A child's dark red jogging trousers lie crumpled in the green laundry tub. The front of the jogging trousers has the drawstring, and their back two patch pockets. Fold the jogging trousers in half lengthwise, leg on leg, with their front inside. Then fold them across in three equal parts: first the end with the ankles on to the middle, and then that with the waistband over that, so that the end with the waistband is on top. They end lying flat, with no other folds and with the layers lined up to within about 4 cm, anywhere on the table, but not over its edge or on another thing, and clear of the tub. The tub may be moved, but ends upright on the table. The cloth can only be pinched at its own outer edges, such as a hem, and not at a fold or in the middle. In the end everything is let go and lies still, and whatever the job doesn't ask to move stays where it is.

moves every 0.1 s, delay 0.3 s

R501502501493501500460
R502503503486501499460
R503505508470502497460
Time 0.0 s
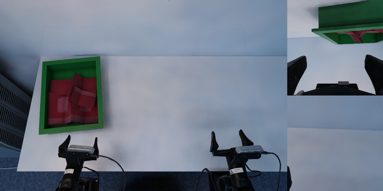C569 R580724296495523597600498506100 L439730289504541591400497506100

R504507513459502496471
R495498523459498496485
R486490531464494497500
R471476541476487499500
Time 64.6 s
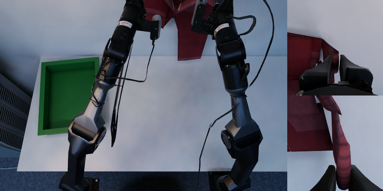C569 R557640380507528596505404528012 L496639387528502596501400502012

L498506506
L498506506
L497505506
L497505506
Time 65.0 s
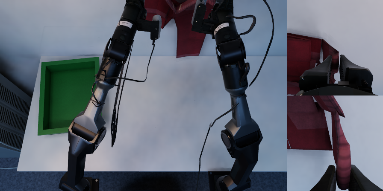C569 R557639380507528596505404527012 L497639387528502596500400502012

L497505506
L496505506
L496505506
L496505506
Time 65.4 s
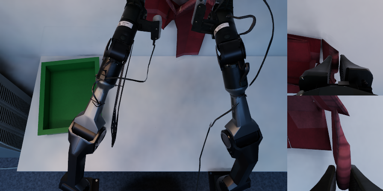C569 R557639380507528596505404527012 L497639387528502596500400502012

L496505506
L496505506
L497505506
L496505506
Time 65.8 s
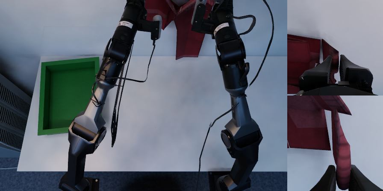C569 R557639380507528596505404528012 L497639387528502596500400502012

L496505506
L496505506
L496505506
L496505506
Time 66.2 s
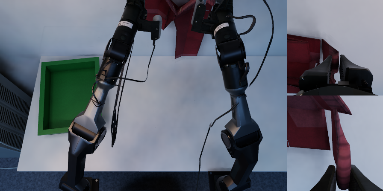C569 R557640381507528596505404528012 L497639387528502596500400502012

L496505506
L496504506
L496505506
L496505506
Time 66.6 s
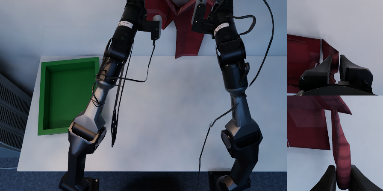C569 R557639380507528596505404527012 L497639387528502596500400502012

L496505506
L496505506
L496505506
L496505506
L496505506
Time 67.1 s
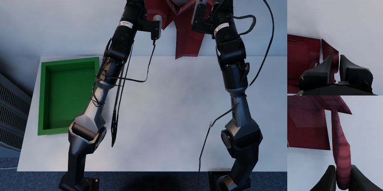C569 R557639380507528596505404527012 L497639387528502596500400502012

L496505506
L496505506
R498501495499500500490 L495506501498499501490
R498502490497500500490 L494507496495499502490
R495511477493500501490 L492515483488498503490
R493521466489500502490 L489520469481498504490
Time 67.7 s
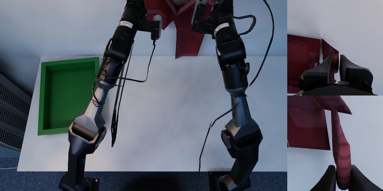C569 R557639380507528596505404528012 L497639387528502596500400502012

R490536454484501502490 L488529453474497505490
R489547448481501502490 L488534441470497505490
R490554445480502501490 L493541435468498505490
R490558445481502501490 L494547434467498506490
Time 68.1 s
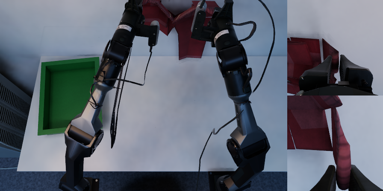C569 R556644372506536593507407536012 L493649384524520595506402519012

R492554449484503500490 L495546438471498505490
R493549453486503500490 L495542442476498504490
R496535465491502499490 L498528454484499501490
R498525475494501499490 L500517465490500500490
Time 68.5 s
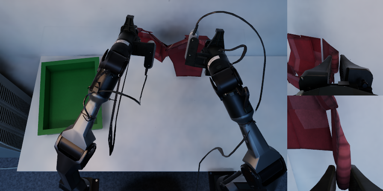C569 R552661354505555583509417554012 L489663366517553583512415552012

R500513487497501498490 L502504478495501498490
R501506494 L503497485498501498490
R501502498 L503493488
R502501498 L503493489
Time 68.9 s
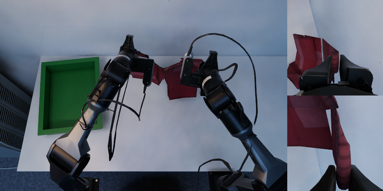C569 R551672342506563577511423563012 L487675354513569572514427567012

R502501498 L503493489
R502501498 L503493490
R502501499 L503494492
L502496495
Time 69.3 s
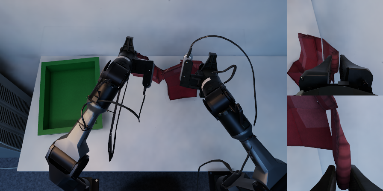C569 R550673342506564577511423563012 L487675353513569571514428568012

L501498497
hold
hold
hold
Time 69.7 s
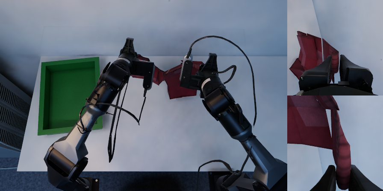C569 R551673341508564577510423563012 L488674350514569571514428568012

hold
hold
hold
R501500500 L499500501
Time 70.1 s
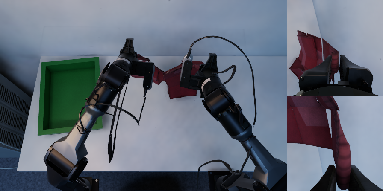C569 R551673341508564577510423563012 L488673350514569571513428568012

R503500500 L497500501
R505500500 L495500502
R505500499 L493500502
R505500499 L494499502
R503500499 L495499503
L496499503
L497499503
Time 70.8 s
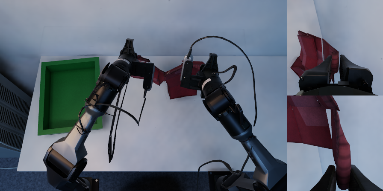C569 R552673341508564577509423563012 L488674350515570570513428568012

L497498503
L497498503
L498498503
L499498502
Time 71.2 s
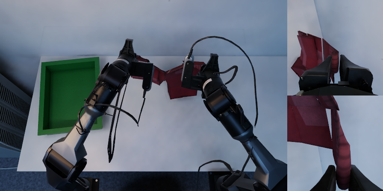C569 R552673341508564576509423563012 L488674349515570570514429569012

hold
hold
hold
hold
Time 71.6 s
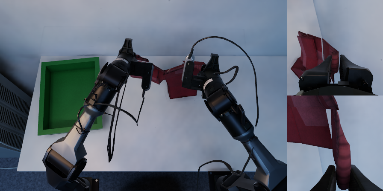C569 R552673341508564577509423563012 L487674350515570570514428568012

R499508493498500501490 L499507493497500500490
R497515486496499502490 L498515486495500501490
R493532470492499503490 L494533470489500502490
R488545457490499504490 L493548457484499502490
R486555447486499505490 L492558446481499503490
R486560442484499505490 L494562440479499503490
R486562439480500505490 L493565437478500504490
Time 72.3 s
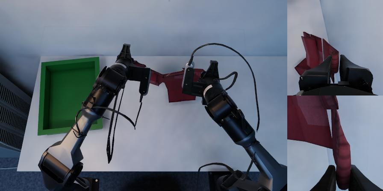C569 R552680335506568573509427568012 L485680344513574565515433573012

R487565437476501505490 L492566435477500504490
R488566435472503504490 L491568433476500504490
R488567433470504503490 L490568432476499504490
R488567432469505501490 L490568432476499505490
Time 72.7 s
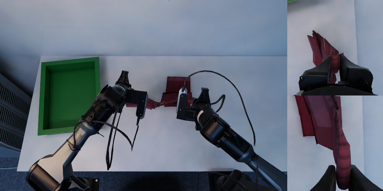C569 R548700316501581559511441580012 L481699325510588547517452586012

R489566432469506499490 L490567433477499505490
R489565435472505498490 L490565436481499505490
R488564438476503499490 L490563438484499504490
R488561444481502500490 L491560443488499503490
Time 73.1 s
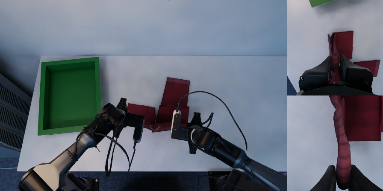C569 R544722294500595530515470594012 L478721304505597522518477596012

R489560448485502500490 L492558447490499502490
R490556457489501500490 L493554456493499502490
R492552463492501500490 L494552462495499501490
R495540473495501499490 L494542472497499502490
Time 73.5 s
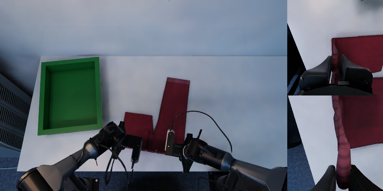C569 R541742274501600505518495598012 L475741284501600506519494598012

R497530480497501499490 L495532479498499502490
R499518489 L497519487
R501510493 L496511491
R503505495 L496506493498500502490
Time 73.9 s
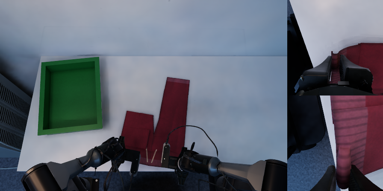C569 R539758263500600497518503598012 L474756274502600502518498598012

R504504496 L495505493498500503490
R504504496499500497490 L495505493498500503490
R504504496499500497490 L495505494497500503490
R504503497 L495504495498500503490
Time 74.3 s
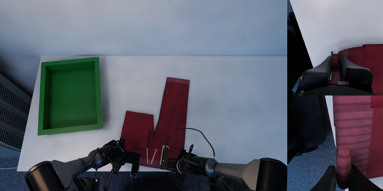C569 R538760262499600497518503598012 L474758272502600503518497598012

R503502498 L496503496
R502501499 L497501497
L498501499
hold
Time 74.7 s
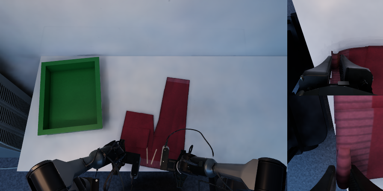C569 R538761261500600497519503598012 L473759271501600501517498598012

hold
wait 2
R500500500500500500524 L500500500500500500523
R500500500500500500524 L500500500500500500523
R500500500500500500516 L500500500500500500516
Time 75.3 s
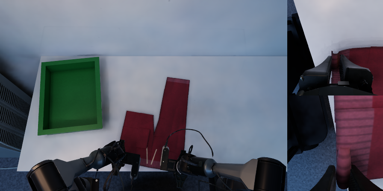C569 R539761261501600497519503598012 L473760271500600501517499598012

hold
hold
hold
hold
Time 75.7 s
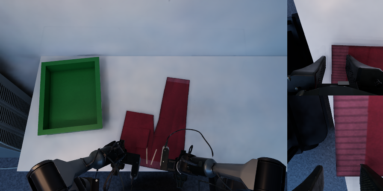C569 R539761261501600497519503598034 L473760271500600501517499599033

R500494500 L500494500
R500487500 L500487500
R502474508501505503500 L501477503500496500517
R502462516501510506500 L503469508501491499517
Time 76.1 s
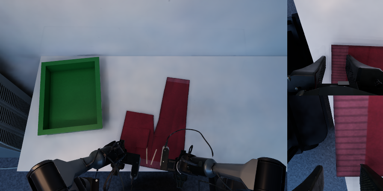C569 R539761261501600497519503598034 L473760271500600501517499599033

R510457533504522511500 L505472516501479499508
R519457546505532515500 L506479521501468499500
R531459554509540518500 L506487527501459499500
R540460556512543519500 L506492530501454499500
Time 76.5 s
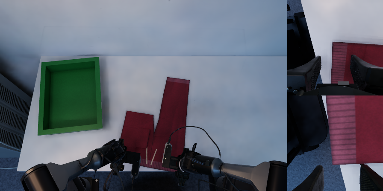C569 R540754264498600497526503597034 L473754271500600500511500599049

R551462550516545518500 L504496533500451500500
R559463544518545516500 L503497534500450500500
R565463534522546512500 L501498536501449500500
R569462526525546509500 L499499536501448499500
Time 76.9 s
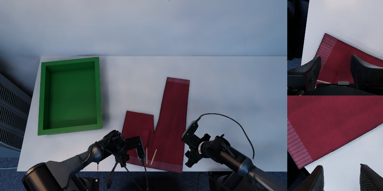C569 R550741281480597513567504574034 L476750280500600501467499594049

R570464514526545505500 L497500536501449499500
R568465506527543502500 L497500536501450499500
R552471501522533499500 L497499529501461499500
R537478499517523497500 L498499522501471499500
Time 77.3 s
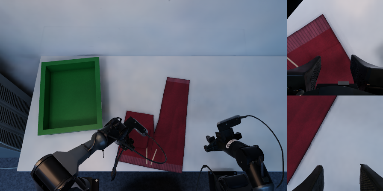C569 R571729292483587547596503528034 L476750291499600501420499561049

R519486500511512497500 L498498513501484500500
R510491501507505498500 L499498507500492500500
R504494502504501498500 L500497505500497500500
R503495502503500498500 L500497504
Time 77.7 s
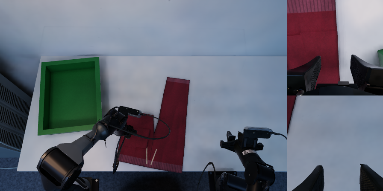C569 R587722292505574567600502491034 L475751300499600501403498523049

R502496501 L500497504
R501496500 L500497504
R501497500 L500498503
L500498502
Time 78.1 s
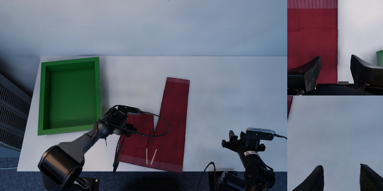C569 R588721293507572570599502489034 L475751301498600500402498519049

hold
hold
hold
hold
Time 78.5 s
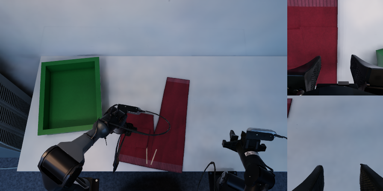C569 R588720293508570571599501489034 L475751301498600500402498518049

hold
hold
L500504500
L500509500
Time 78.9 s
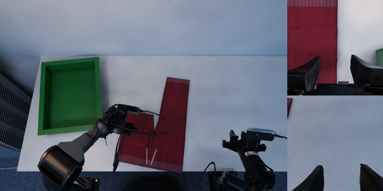C569 R588720293508570571599501489034 L475751301498600500402498518049

L500517500
L500521499501500499500
L500522499
L500519499
L500516499
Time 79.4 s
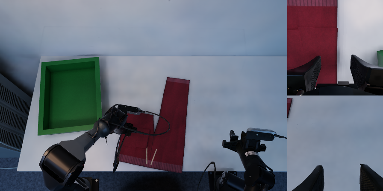C569 R588720293508570571599501489034 L475753301498600500402498518049

L500513499
L500512499
L499511499
L499511499
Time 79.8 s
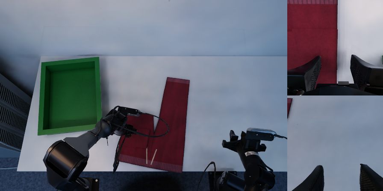C569 R588720293508570571599501489034 L475758301498600501402498518049

L500511498
L500508498500500500460
L500505498500500500460
L499504497500500500466
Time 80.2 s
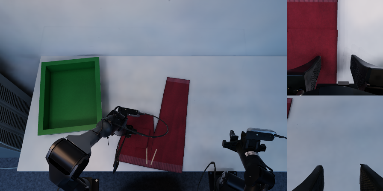C569 R588720293508570571599501489034 L474761302498600501402498518049

L499504497499500500484
L499504497499500500489
L499504497499500500489
L500504497499500500489
